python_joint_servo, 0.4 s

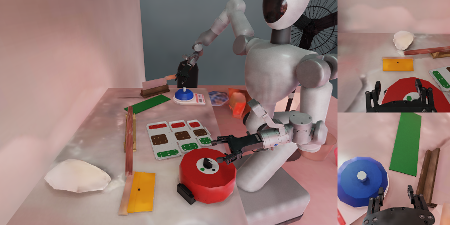R joints 13 123 -76 -100 68 -34 23, 285 -522 123, 66 27 -70, 61 -75 28, 49. L joints 4 11 -30 -124 -1 50 -48, 464 320 212, 92 -26 -30, -26 -96 4, 70. Camera 762 745 646, -25 -82 -51, -95 30 -1
right.servo_j([0.230, 2.142, -1.325, -1.750, 1.190, -0.601, 0.406])
right.gripper.move(0.049)
left.servo_j([0.069, 0.194, -0.522, -2.165, -0.012, 0.868, -0.831])
left.gripper.move(0.070)

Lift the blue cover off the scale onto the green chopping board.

right.servo_j([0.308, 2.191, -1.178, -1.792, 1.176, -0.305, 0.694])
right.gripper.move(0.050)
